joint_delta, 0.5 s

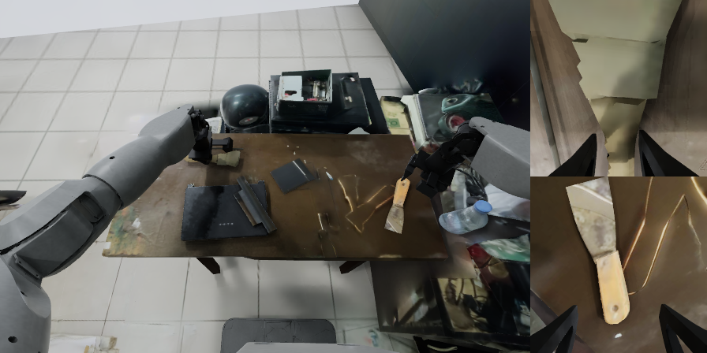R joints -42 -62 64 87 23 33 68, 531 -377 114, -7 15 -99, 58 81 9, 65. L joints 46 34 -64 -58 -23 20 67, 674 276 22, 5 -1 -100, -100 -1 -5, 32. Torso joints -184. Base. Head 0 60. Camera 162 58 799, 49 1 -87, 1 -100 0

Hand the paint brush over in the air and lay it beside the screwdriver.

R533498539548733458414501 L500500500501499500500468 B500500500 E500501
